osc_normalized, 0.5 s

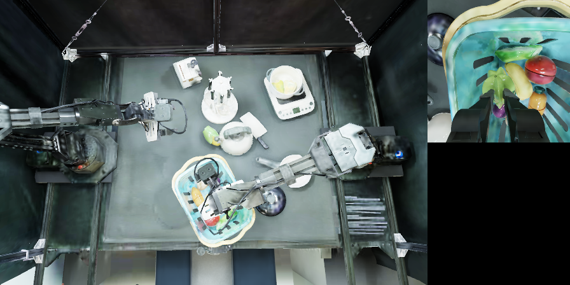R -173 -20 108, 6 -11 -99, -49 86 -13, 10. L 104 152 121, 19 -67 -72, 98 7 20, 64. Camera -215 27 1004, 26 -1 -97, -2 -100 1

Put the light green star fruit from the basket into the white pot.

[0.043, -0.039, 0.409, 0.000, 0.000, 0.000, 1.00, 0.000, 0.000, 0.000, 0.000, 0.000, 0.000, -1.00]
